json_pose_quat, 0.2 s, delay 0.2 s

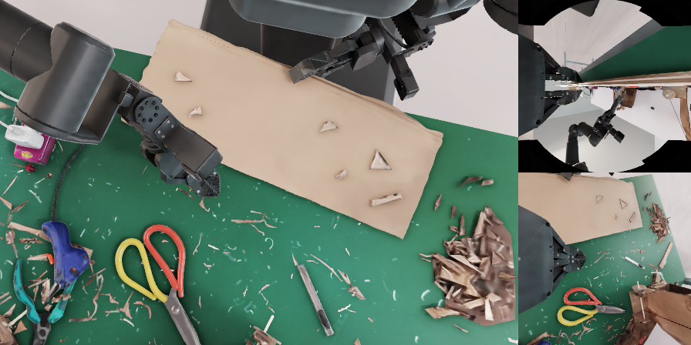R 223 -81 68, 24 44 -86, 89 -46 1, 0. L -28 15 6, 63 -78 0, 0 0 100, 20. Camera 349 33 983, -19 -4 -98, -23 97 0
{"right": {"position": [0.223, -0.081, 0.068], "rotation": [0.131, -0.824, -0.502, -0.226], "gripper": 0.000}, "left": {"position": [-0.028, 0.015, 0.006], "rotation": [0.665, 0.668, 0.235, 0.237], "gripper": 0.020}}

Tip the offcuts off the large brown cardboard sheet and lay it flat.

{"right": {"position": [0.228, -0.087, 0.073], "rotation": [0.136, -0.824, -0.498, -0.233]}, "left": {"gripper": 0.000}}
